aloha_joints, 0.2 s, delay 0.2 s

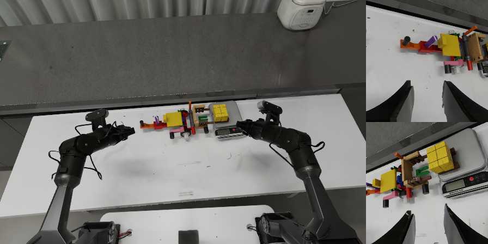R joints -1 62 -54 30 46 -1, 304 -213 246, 63 36 -69, -2 -88 -48, 29. L joints -1 64 -57 -27 49 4, 303 210 249, 61 -33 -72, -4 -92 38, 29. Camera -98 10 933, 53 -1 -85, -5 -100 -2
[-0.011, 1.125, -0.992, -0.476, 0.847, 0.064, 0.29, -0.010, 1.089, -0.945, 0.526, 0.801, -0.010, 0.29]

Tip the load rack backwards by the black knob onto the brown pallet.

[0.010, 1.090, -0.953, -0.521, 0.802, 0.009, 0.30, -0.010, 1.089, -0.945, 0.526, 0.801, -0.010, 0.29]
